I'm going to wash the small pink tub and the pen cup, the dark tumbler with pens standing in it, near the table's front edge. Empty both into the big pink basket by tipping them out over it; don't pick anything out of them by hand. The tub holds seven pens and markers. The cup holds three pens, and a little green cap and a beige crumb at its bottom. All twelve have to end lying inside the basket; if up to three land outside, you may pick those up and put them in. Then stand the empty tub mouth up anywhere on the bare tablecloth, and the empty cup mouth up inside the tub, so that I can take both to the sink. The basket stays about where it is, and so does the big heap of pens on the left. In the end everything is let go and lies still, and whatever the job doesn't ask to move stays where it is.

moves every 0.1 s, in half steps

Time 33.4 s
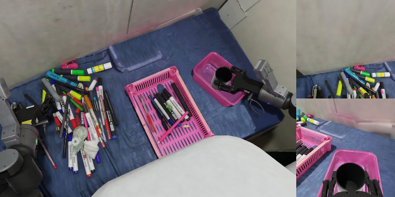C571 R561710343425537554558500581057e629629255 L418675308479561576596497529070e452663185

hold
R498500499500498500515
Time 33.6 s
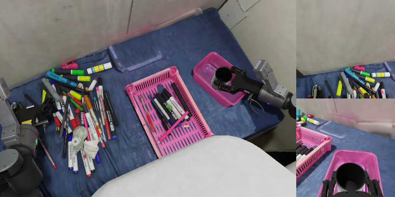C571 R561710343424537554558500581057e629629255 L418675308479561576596497529070e452663185

R498500499500498500515
R500500500500500500513
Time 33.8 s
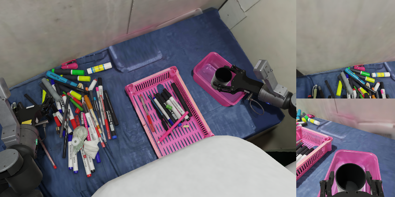C571 R560710343424537553558500582068e629629255 L418675308479561576596497529070e452663185

hold
hold
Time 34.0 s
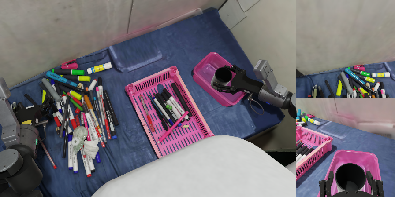C571 R560710343424537554558500582070e629629255 L418675308479561576596497529070e452663185

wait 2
R507492494
R516482490
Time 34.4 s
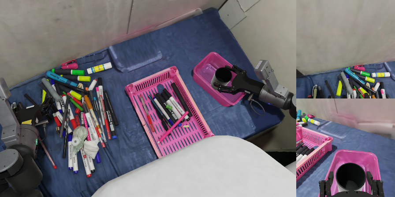C571 R561709342424537554558501582070e630627254 L418675308479561576596497529070e452663185

R531462481
R539450472
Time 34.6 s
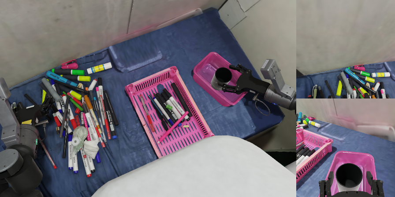C571 R564704341424536554558500581070e632622253 L418675308479561576596497529070e452663185

R542450467
R541456464499498497500
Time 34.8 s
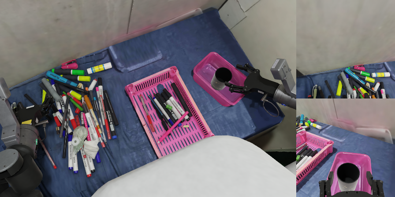C571 R568699338424536554558500581070e634616252 L418675308479561576596497529070e452663185

R530470472
R521482483
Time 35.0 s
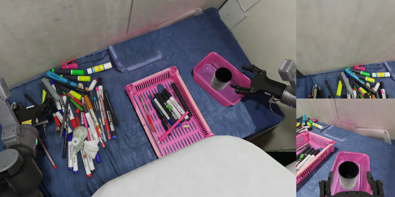C571 R571696336424537553558500582070e635612250 L418675308479561576596497529070e452663185

R510490492
R503496497e499502488
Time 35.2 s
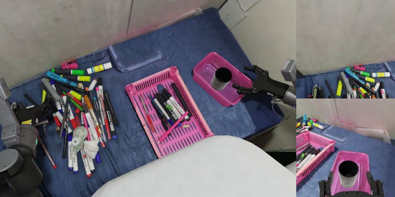C571 R572696335424537553557500582070e636611249 L418675308479561576596497529070e452663185

hold
hold
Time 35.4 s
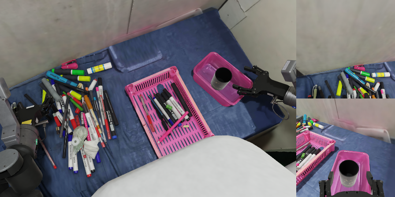C571 R572696335424537553558500582070e635612248 L418675308479561576596497529070e452663185

hold
hold
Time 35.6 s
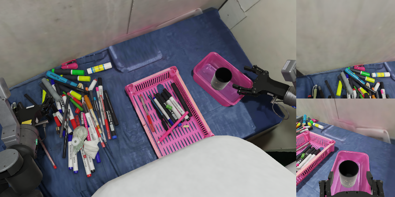C571 R572696335424537553558500582070e635612248 L418675308479561576596497529070e452663185

hold
hold
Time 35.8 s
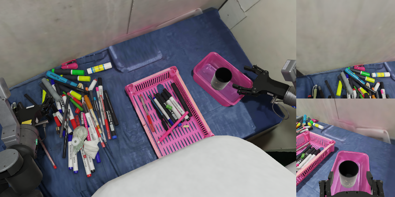C571 R572696335424537553558500582070e635612248 L418675308479561576596497529070e452663185

hold
hold
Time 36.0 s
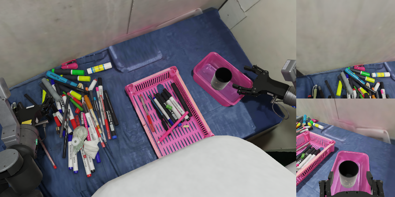C571 R572696335424537553558500582070e635612248 L418675308479561576596497529070e452663185

hold
hold
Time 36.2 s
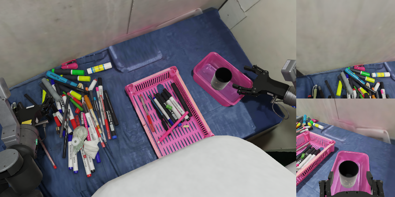C571 R572696335424537553558500582070e635612248 L418675308479561576596497529070e452663185

hold
hold
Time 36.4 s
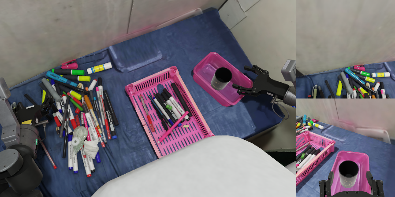C571 R572696335424537553558500582070e635612248 L418675308479561576596497529070e452663185

hold
hold
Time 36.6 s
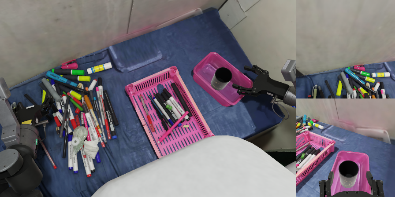C571 R572696335424537553558500582070e635612248 L418675308479561576596497529070e452663185

done
